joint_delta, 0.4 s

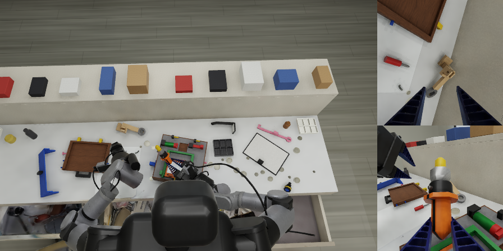R joints -33 -44 77 -99 98 29 55, 369 44 144, 62 78 -5, 77 -62 -11, 26. L joints -19 37 -24 -125 -3 95 -63, 437 288 165, 62 36 -70, 64 29 71, 46. Camera -1 -26 1341, 42 -2 -91, -4 -100 1

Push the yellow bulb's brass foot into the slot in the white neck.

R500500500500500500500474 L394411568636525550435501
